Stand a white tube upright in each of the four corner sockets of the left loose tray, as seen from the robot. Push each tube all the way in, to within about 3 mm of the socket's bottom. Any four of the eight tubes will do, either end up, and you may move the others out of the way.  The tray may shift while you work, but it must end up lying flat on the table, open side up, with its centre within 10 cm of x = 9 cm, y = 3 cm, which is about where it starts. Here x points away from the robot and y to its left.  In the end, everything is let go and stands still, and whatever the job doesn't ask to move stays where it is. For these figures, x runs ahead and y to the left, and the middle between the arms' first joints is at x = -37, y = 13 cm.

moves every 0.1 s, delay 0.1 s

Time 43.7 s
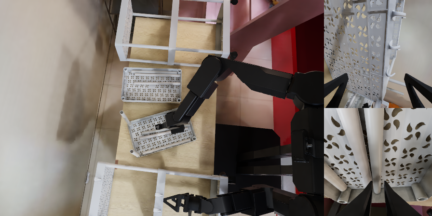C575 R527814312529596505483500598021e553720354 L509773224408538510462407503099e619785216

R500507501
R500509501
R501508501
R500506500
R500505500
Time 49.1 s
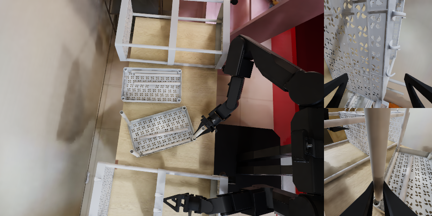C575 R543791294427529439436499576015e587734386 L509773224408538510462407503099e619785216

R499501498
hold
hold
hold
hold
hold
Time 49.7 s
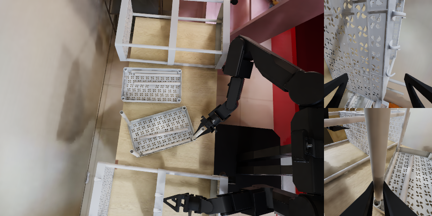C575 R543791294427529438435499576015e587735385 L509773224408538510462407503099e619785216

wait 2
R501502500
R502504501
R504507501
R505508501
R504510500
R503511500
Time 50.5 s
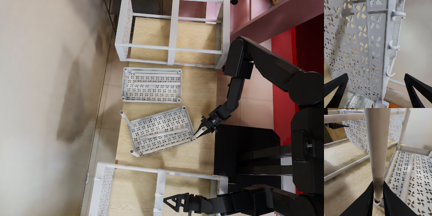C575 R544794294427529439436500577015e588736385 L509773224408538510462407503099e619785216

R502507500
R501506500
R500505499
R500506500
R501506501
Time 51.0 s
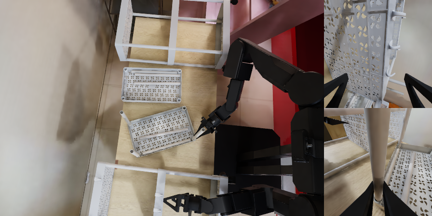C575 R544797294427529438435500576015e588738384 L509773224408538510462407503099e619785216

R501505501
R501504500
R501505500
R500504501
R500505502
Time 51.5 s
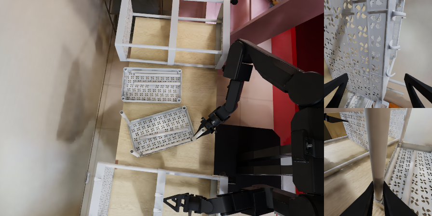C575 R544798294427529438435499576015e588739383 L509773224408538510462407503099e619785216

R499506502
R500509503
R500511504501501499490
R501513505502501498490
R501513505503501498490
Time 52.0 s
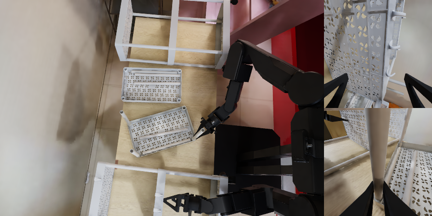C575 R544799294427528438435499576016e588740383 L509773224408538510462407503099e619785216

R501512506503501498490
R502513506503501497490
R502513507503501497490
R502515508504501497490
R502517509504502497490
R503518509504502496490
R503518509504502496490
R503518510504501496490
R503518510504501496490
R502518510504502497490
R502518511504502497490
R503518510504502496490
R503518510504502496490
R503518510504502496490
R501510505502501498490
R500502500500500500490
R500501500500500500522
R500500501501500500522
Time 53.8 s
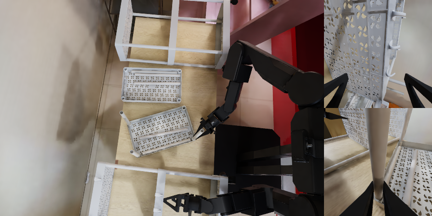C575 R544801294427529438435499576017e588740382 L509773224408538510462407503099e619785216

R501499502501500500519
R502497502
R506496505
R510495508
R514494515502502494500
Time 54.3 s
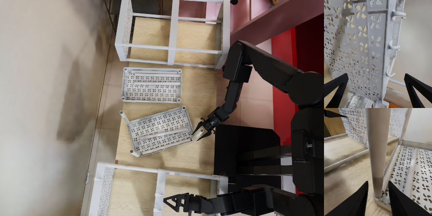C575 R544801295427530438435498576036e588738384 L509773224408538510462407503099e619785216

R517492519504503489500
R514486521505503486500
R509483524506504484500
R496477527506505486500
R492478526506505487500
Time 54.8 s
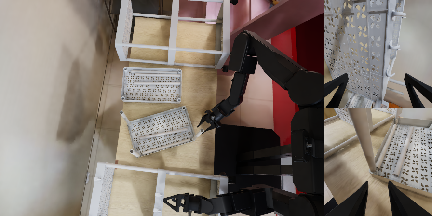C575 R551802306435555448441505580036e592731390 L509773224408538510462407503099e619785216

R490481522506504487495
R488482518506504487495
R482482514507505488500
R481484510506505487500
R479485504506504487500
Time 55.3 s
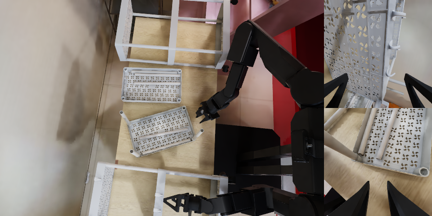C575 R549801319455583466453510587031e588719393 L509773224408538510462407503099e619785216

R476487501507504488500
R471488495507504488500
R469490497508505488500
R465491493508505489500
R464492490508506488500
